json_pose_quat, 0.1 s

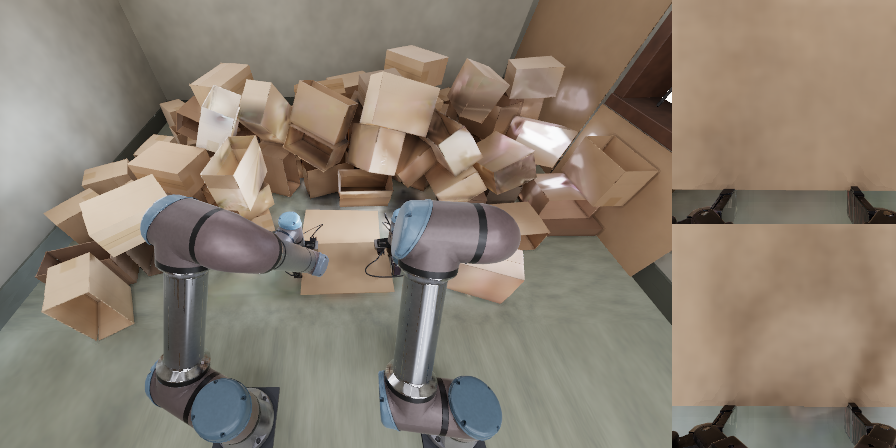R 548 -213 37, 0 -1 -100, 100 1 0, 87. L 543 184 35, 0 1 -100, -100 -1 0, 88. Camera -100 6 1046, 66 2 -75, -1 -100 -3
{"right": {"position": [0.548, -0.213, 0.037], "rotation": [0.003, 0.703, 0.711, -0.003], "gripper": 0.087}, "left": {"position": [0.543, 0.184, 0.035], "rotation": [0.004, -0.711, 0.703, 0.003], "gripper": 0.088}}

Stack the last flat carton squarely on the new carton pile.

{"right": {"position": [0.571, -0.206, 0.038], "rotation": [0.000, 0.702, 0.712, 0.001]}, "left": {"position": [0.567, 0.183, 0.036], "rotation": [0.001, -0.709, 0.705, 0.000]}}
